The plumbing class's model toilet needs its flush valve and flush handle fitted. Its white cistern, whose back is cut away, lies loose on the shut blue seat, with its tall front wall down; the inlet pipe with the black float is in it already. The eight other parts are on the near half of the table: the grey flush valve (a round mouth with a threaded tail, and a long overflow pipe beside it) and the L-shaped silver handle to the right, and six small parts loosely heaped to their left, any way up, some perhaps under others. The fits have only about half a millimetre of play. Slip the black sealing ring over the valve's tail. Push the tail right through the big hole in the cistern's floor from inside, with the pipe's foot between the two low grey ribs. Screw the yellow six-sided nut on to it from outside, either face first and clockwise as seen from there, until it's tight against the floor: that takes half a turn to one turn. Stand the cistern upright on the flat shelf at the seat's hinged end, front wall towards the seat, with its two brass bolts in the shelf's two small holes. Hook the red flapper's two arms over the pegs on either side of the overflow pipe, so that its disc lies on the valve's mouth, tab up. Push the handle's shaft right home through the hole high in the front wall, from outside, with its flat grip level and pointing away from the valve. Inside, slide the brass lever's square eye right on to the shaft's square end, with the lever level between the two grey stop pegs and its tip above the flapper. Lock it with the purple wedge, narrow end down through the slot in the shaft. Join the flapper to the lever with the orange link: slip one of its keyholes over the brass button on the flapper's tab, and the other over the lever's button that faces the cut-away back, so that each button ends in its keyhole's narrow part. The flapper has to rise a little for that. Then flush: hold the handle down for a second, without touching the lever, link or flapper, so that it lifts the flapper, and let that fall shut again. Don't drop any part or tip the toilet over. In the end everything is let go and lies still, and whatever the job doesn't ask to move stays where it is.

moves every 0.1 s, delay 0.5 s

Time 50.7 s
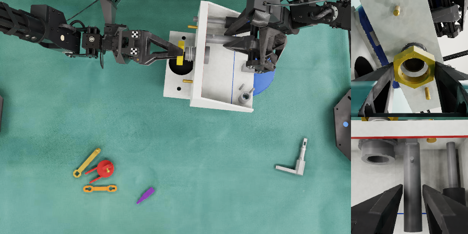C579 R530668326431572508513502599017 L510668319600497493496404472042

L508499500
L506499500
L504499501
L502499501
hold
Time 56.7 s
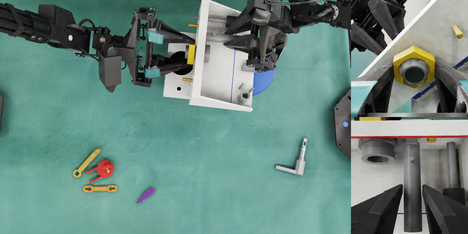C579 R530668327431572509514502599017 L515667320599497490496577436042

L499500500519499497490
L499500501519498497490
R501501502 L499501502520498497490
R501502501 L499501502520498497490
L499500502520498497490
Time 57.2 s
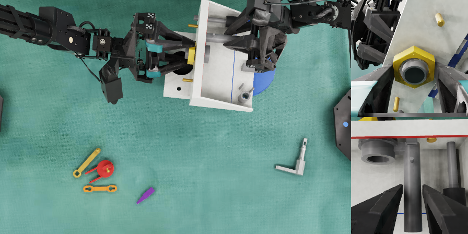C579 R530668327431572508514502599017 L515667319599496490500593464042

L499500502519498497490
L499501502519498497490
L499500502519499497490
L499500502520499497490
L499500502520499497490
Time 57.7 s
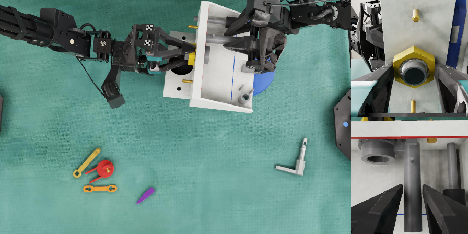C579 R530668326431572508513502599017 L515666319599496489504600503042

L499500503520498497490
L500500502520499497490
L500500502520499497490
L500500502520499497490
L500499502520499497490
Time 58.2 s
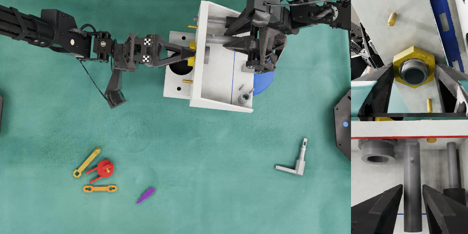C579 R530668326431572508513502599017 L515666318599496489508592538042

L500499502521499496490
L500499502521499496490
L500499502521499497490
L500499502521499497490
L500499501521499497490
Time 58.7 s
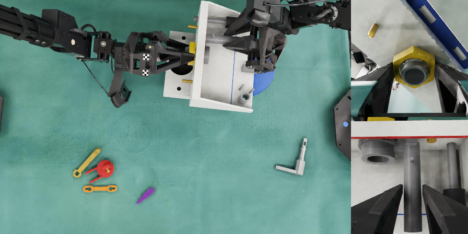C579 R530668326431572508513502599017 L515667318599496488510575565042

L500498502521499496490
L500499501521500496490
L500499502522499496490
L500499501524499497490
L500500500500500500490
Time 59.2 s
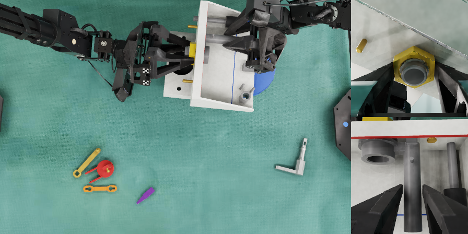C579 R530668326431572508514502599017 L515667318599497488512544589042

L500500500500500500490
hold
hold
hold
R500500500500500500526 L500499500501500500516
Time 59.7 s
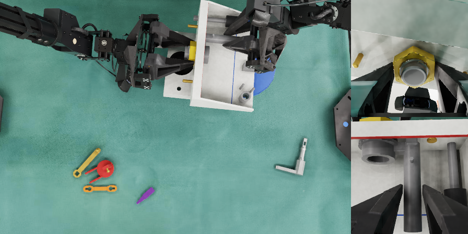C579 R530668326431572508513501599017 L515667318599496488512520597042

R500500500501500500526 L500499500501500500516
R500500500500500500520 L500499500500500500514
hold
hold
hold
hold
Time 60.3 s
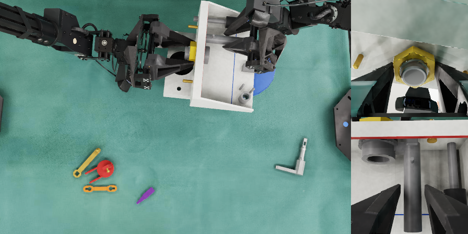C579 R530668326431572508513502599038 L515667318599497488512519597054

R511489499 L485499502
R521478497 L470500503
R519479498 L472502504
R520480497499503499508 L477498507495498501490
R523479494497505497508 L481491507491497502490
R525482492494509495505 L488485509485495504494
